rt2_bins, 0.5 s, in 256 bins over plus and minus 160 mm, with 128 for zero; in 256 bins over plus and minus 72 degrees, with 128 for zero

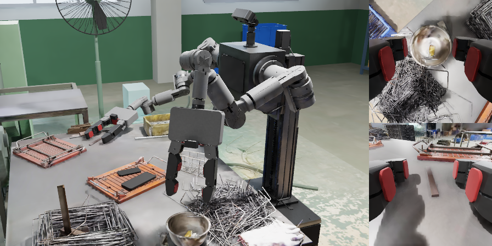R 706 -412 29, 77 59 -25, 61 -79 -1, 106. L 532 588 182, 20 24 -95, 74 -67 -2, 106. Camera 949 1676 859, -32 -88 -34, -94 34 0

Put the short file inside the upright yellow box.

0 128 127 125 128 128 128 0 128 128 128 128 128 128 1
